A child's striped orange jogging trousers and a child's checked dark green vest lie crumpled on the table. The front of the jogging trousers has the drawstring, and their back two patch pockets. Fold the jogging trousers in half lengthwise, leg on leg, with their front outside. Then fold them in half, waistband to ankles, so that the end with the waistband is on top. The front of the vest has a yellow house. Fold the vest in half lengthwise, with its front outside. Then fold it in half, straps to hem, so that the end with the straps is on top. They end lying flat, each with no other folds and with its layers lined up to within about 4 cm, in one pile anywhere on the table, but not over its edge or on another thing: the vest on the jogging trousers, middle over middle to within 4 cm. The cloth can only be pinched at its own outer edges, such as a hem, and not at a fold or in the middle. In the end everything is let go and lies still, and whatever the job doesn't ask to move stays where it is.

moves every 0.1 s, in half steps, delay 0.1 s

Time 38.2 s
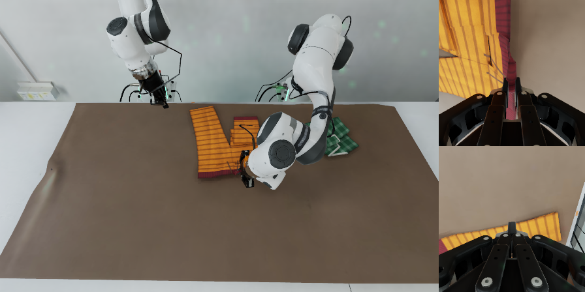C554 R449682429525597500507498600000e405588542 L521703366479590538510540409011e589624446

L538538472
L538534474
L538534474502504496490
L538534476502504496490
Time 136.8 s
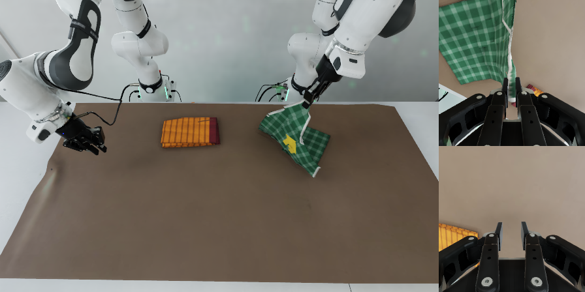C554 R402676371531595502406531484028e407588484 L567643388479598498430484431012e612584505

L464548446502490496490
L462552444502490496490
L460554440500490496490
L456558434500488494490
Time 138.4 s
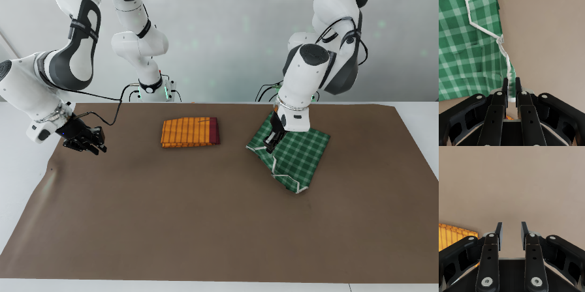C554 R402676371531595502406531484028e407588484 L541673366486599491434484426012e602592479

L462552432500488498490
L460558428500488498490
L460560426500488496490
L454566420500486494490
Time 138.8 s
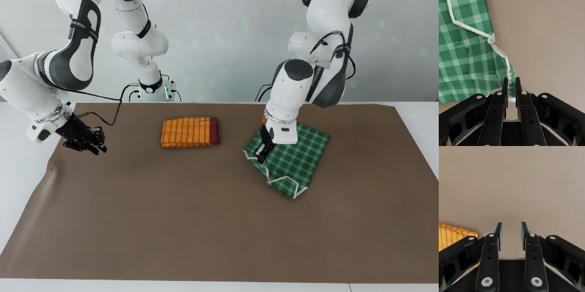C554 R402676371531595502406531484028e407588484 L535679361487599489435484425012e598596473

L462556430500488496490
L458560426498488496490
L458562422496486496490
L456562418496486496490
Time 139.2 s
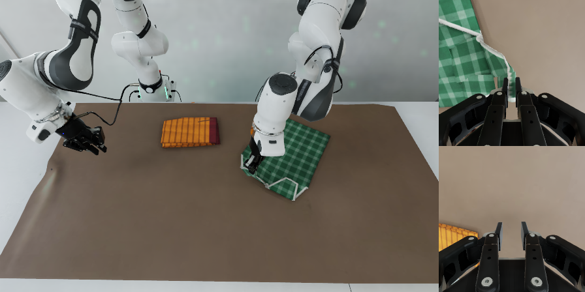C554 R402676371531595502406531484028e407588484 L528686355489599487437483424012e594601466

L464554426496486496490
L466546426494486498490
L472536430490484498490
L476528434488484498490
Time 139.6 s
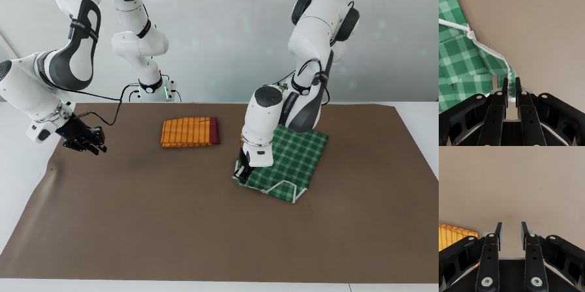C554 R402676371531595502406531484028e407588484 L521692349489598484439480424012e590607461

L482526440490486498490
L488524446492486498490
L492524448494488498490
L496524450494488498490
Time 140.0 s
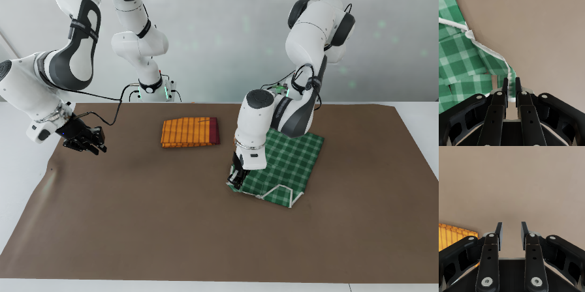C554 R402676371531595502406531484028e407588484 L516693345489597479441476423012e587609459

L498524452494488496490
L498524452494488496490
L498524454494488496490
L500524458496488498490
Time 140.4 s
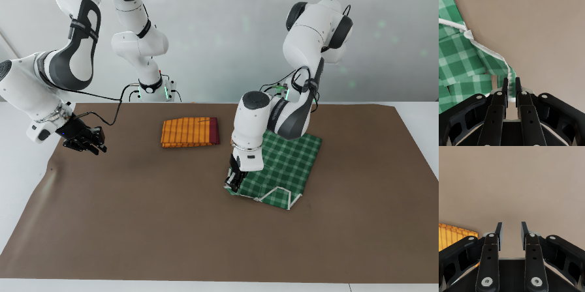C554 R402676371531595502406531484028e407588484 L514693343489596476441474423012e586611458

L506522462498488498490
L510522464498490498490
L512520466498490496490
L512520468500490496490
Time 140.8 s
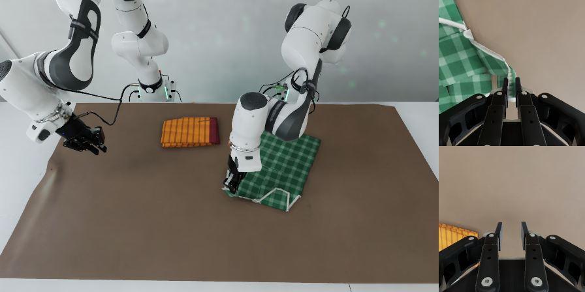C554 R402676371531595502406531484028e407588484 L513694342489596475442473423012e585613457

L512520468500490496490
L510516472500492498490
L506508478500494498490
L502498488
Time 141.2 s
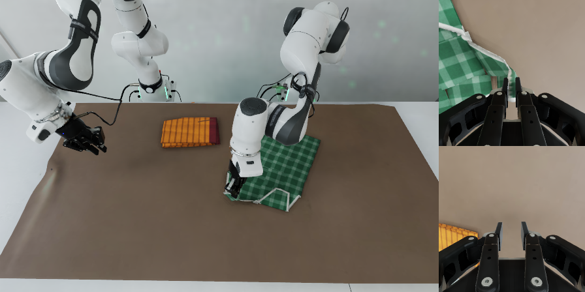C554 R402676371531595502406531484028e407588484 L515697339491596474444474421012e584614456

L500490496
L500488502
L502490504
L504496504
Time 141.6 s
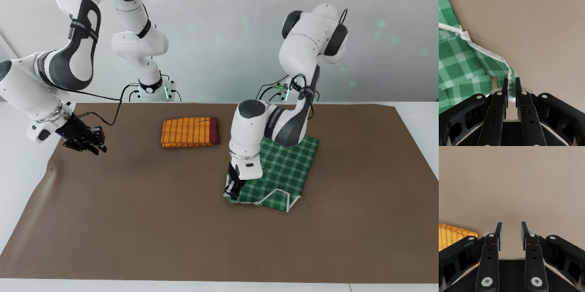C554 R402676371531595502406531484028e407588484 L514696337491596474445474421012e583616455

L504500504
L504500506
L504500506
L504500506
L504500506
L504500506
L504500506
L504500506
L504498504
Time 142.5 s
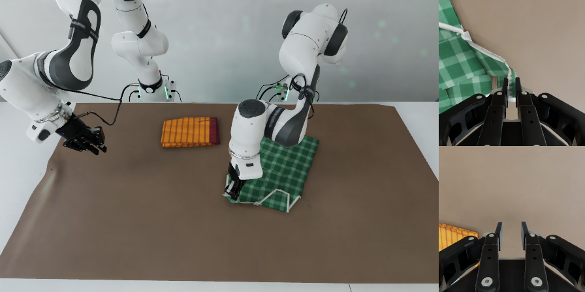C554 R402676371531595502406531484028e407588484 L515696338491596474445474421012e583616455

L502498504
L502496502
hold
hold
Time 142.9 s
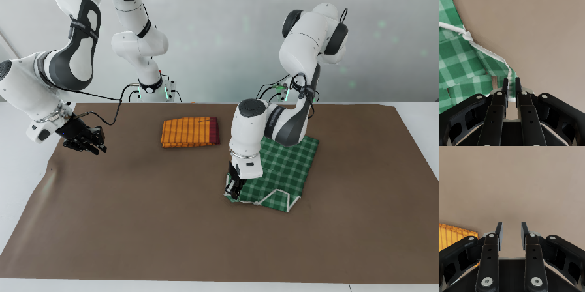C554 R402676371531595502406531484028e407588484 L515696338492596475445474421012e584615455

hold
hold
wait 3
L496504526504496494490
L494508556510490488490
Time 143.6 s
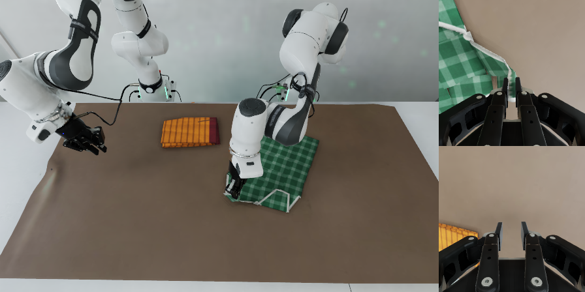C554 R402676371531595502406531484028e407588484 L515696339492596475445474420012e583615456

L502520580514488482490
L510528592518486478490
L522538586518488478490
L530542574516488480490
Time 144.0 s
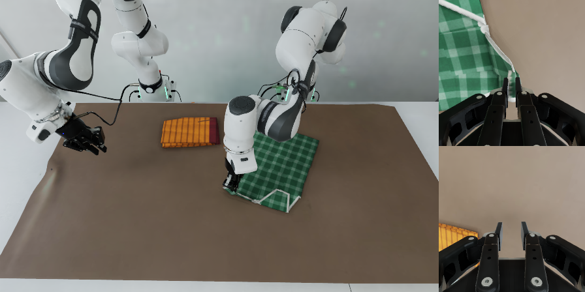C554 R402676371531595502406531484028e407588484 L515700349501598482448485416012e582613458

L528536552512492484490
L528548544510494486490
L524558538510496488490
L520566538510496490490
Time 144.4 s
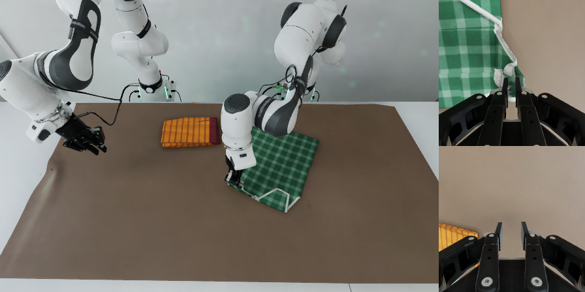C554 R402676371531595502406531484028e407588484 L517701354505599485450489414012e582611460

L518566536510496490490
L516574536510496490490
L514578534510498490490
L514584534510498490490
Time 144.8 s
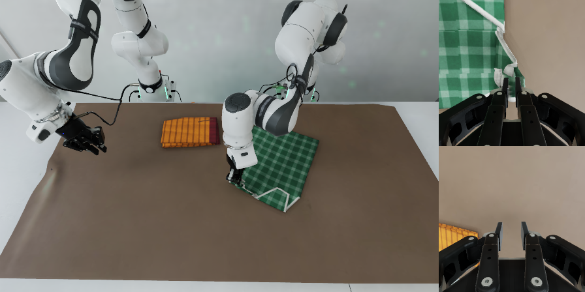C554 R402676371531595502406531484028e407588484 L518701355505599485451490413012e583610461

L514590534510498490490
L514594534510498490490
L516600534510498490490
L514600532510498490490
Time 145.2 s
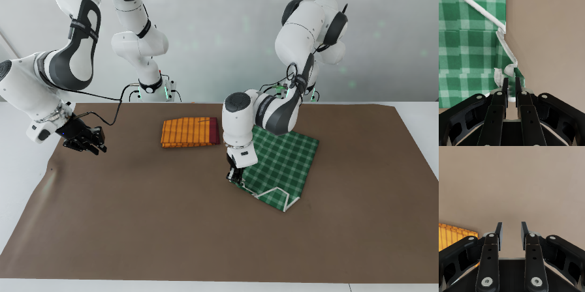C554 R402676371531595502406531484028e407588484 L519701356506599486451490413012e583610461

L514600530510498490490
L512598528510498490490
L512598528510498490490
L512598528510498490490
L512598528510498490490
L512598528510498490490
L512598528510498490490
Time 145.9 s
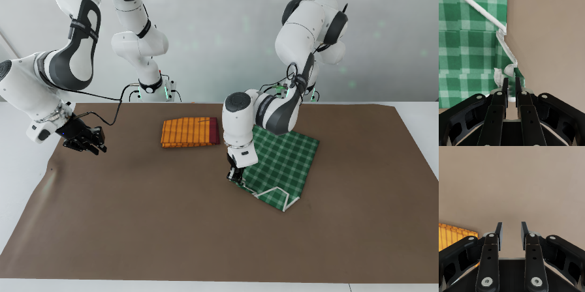C554 R402676371531595502406531484028e407588484 L519701356506599486452490413012e583609462

L512598528510498490490
L512598528510498490490
L510598528510498490490
L510598528510498490490
L510598528510500490490
L512598528510500490490
L500500500500500500490
hold
L498492498
L496494500
L494496500
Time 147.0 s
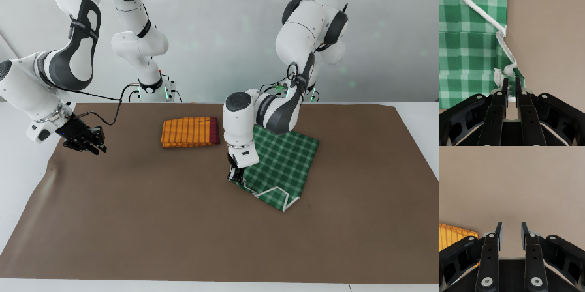C554 R402676371531595502406531484028e407588484 L519701356506599485452490413012e583609462

L494498500
L494498500
L494498500
L502498516
L510498528
L514498536
L512498534
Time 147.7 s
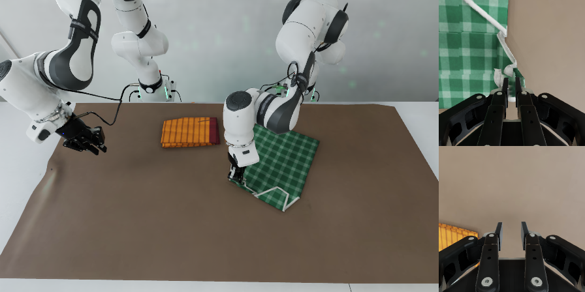C554 R402676371531595502406531484028e407588484 L520700358506599486452490413012e584608463

L512498534
L512500532
L510500528
L510500528
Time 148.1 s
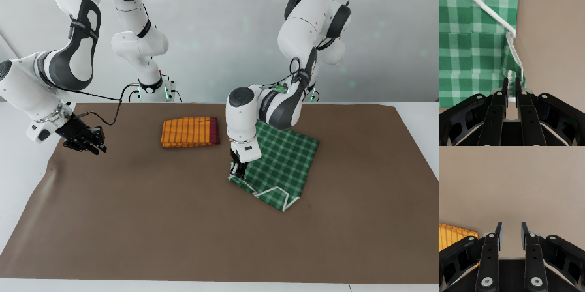C554 R402676371531595502406531484028e407588484 L522700361506599486452491413012e585605465

L510500526
L510502526
L508502524
L504502518
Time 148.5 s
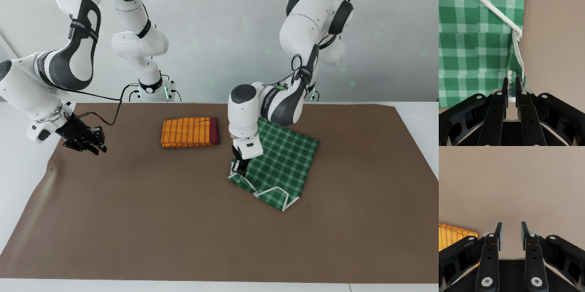C554 R402676371531595502406531484028e407588484 L524700364506599486451491413012e586603467

L502502514
L500504510
L498504506
L498504506
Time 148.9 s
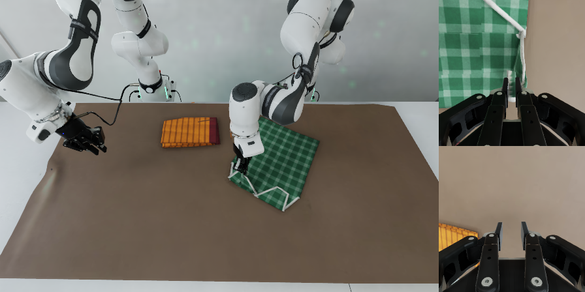C554 R402676371531595502406531484028e407588484 L524700365506599486451491413012e587602468

L496502506
L496502506
L498498504
L498496502
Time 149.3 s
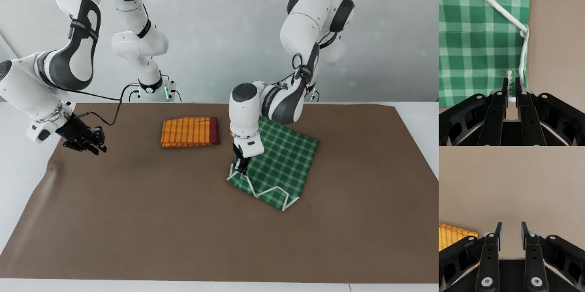C554 R402676371531595502406531484028e407588484 L524701365506599486452491413012e587602468

L498496500
hold
hold
hold
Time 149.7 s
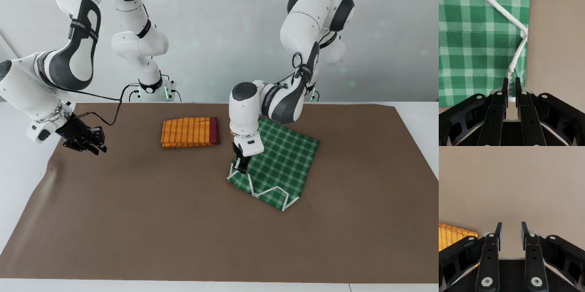C554 R402676371531595502406531484028e407588484 L524700365506599486452490413012e587602469

hold
hold
hold
R500500500500500500512 L500502500500500500525
R500500500500500500512 L500500500500500500525
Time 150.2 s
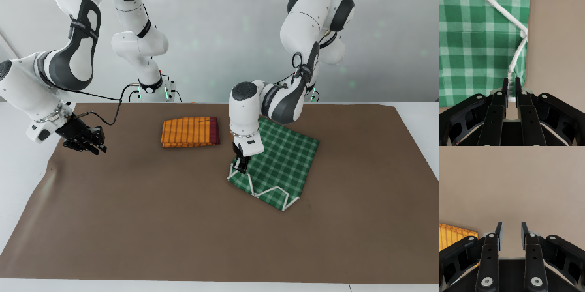C554 R402676371531595502406531484034e407588484 L524700365506599486452490413017e587602469

R500500500500500500511 L500500500500500500525
L500500500500500500513
hold
hold
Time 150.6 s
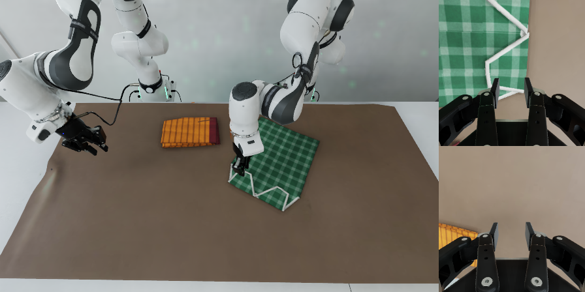C554 R402676371531595502406531484040e407588484 L524700365506599486452490413036e587602469

hold
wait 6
L498470502
L498440504
R502500500 L498412506502502500500
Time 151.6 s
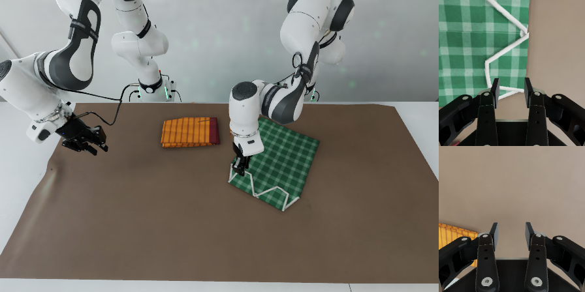C554 R402676371531595502406531484040e407588484 L524697365506599485452489413036e588601470

L500420508
R516502500498494500500 L514434506506520500500
R532504500496488500500 L524454502506536498500
R546506500496486500500 L536476498508548498500
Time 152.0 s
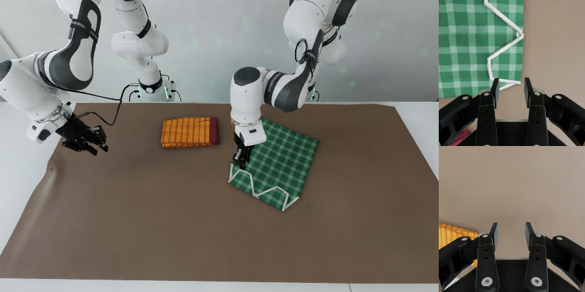C554 R403676371531595502407531482040e408588484 L524687366505599484446489416036e589599472

R554508500494484500500 L546490498510552498500
R556510500494484500500 L550498500510554500500
R556510502492484500500 L548500504508556500500
R554512502492486500500 L544498504506558502500
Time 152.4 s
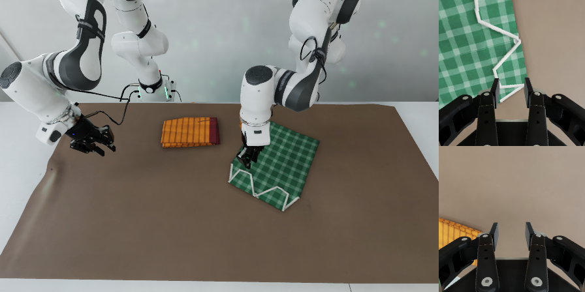C554 R410676370531595504409531474040e409588483 L531686364502599487427493432036e592597473

R554514504492486500500 L540498504504558502500
R554514506492486500500 L538498504504558502500
R554514506490484500500 L538498504504558504500
R554512506490484500500 L538498504502558504500
